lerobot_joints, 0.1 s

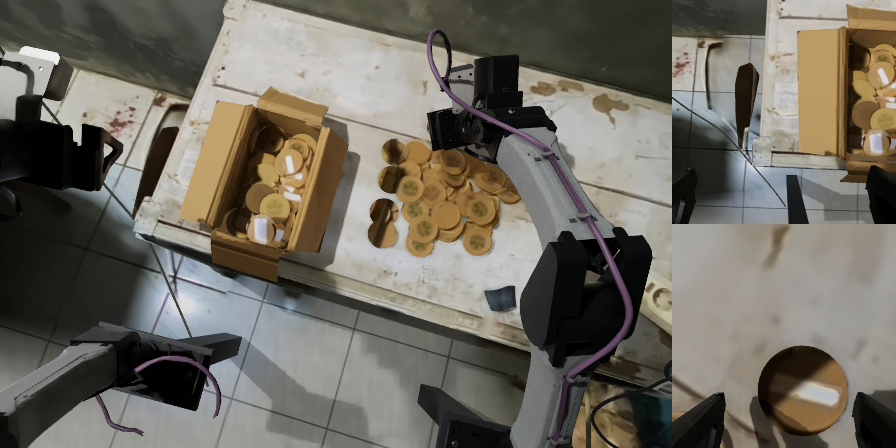R joints 18 140 111 -34 -7 -8, 542 -113 33, 40 25 -88, 48 -88 -4, 65. L joints 13 74 90 -78 6 11, 273 354 311, 48 0 -88, 0 -100 1, 90. Camera 148 3 787, 20 6 -98, 24 -97 -1
{"right_j1.pos": 17.9, "right_j2.pos": 140.2, "right_j3.pos": 111.3, "right_j4.pos": -33.7, "right_j5.pos": -6.7, "right_j6.pos": -8.3, "right_grip.pos": 73, "left_j1.pos": 12.7, "left_j2.pos": 73.5, "left_j3.pos": 90.0, "left_j4.pos": -78.5, "left_j5.pos": 6.2, "left_j6.pos": 11.2, "left_grip.pos": 100}

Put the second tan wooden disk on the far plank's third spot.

{"right_j1.pos": 22.2, "right_j2.pos": 131.5, "right_j3.pos": 116.8, "right_j4.pos": -45.8, "right_j5.pos": -4.9, "right_j6.pos": -10.5, "right_grip.pos": 72, "left_j1.pos": 12.7, "left_j2.pos": 73.5, "left_j3.pos": 90.0, "left_j4.pos": -78.5, "left_j5.pos": 6.2, "left_j6.pos": 11.2, "left_grip.pos": 100}
